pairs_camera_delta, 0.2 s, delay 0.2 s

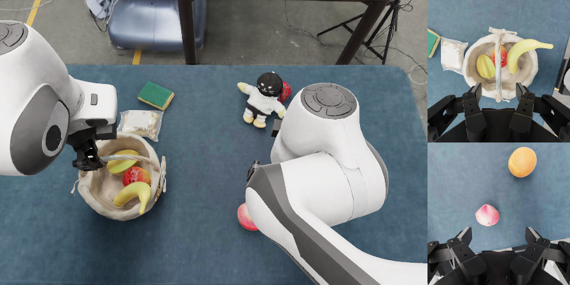R 143 105 664, 0 49 87, 98 18 -10, 85. L -245 14 634, 0 40 92, 12 91 -40, 55. Camera 859, -1 -41 -91

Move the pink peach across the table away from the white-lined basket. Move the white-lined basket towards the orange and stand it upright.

R: position x=-42 y=+41 z=+58 rotation rx=-2.9 ry=-14.1 rz=-30.8 | L: position x=+3 y=-1 z=+2 rotation rx=-0.2 ry=+0.0 rz=-0.9 grip=-1
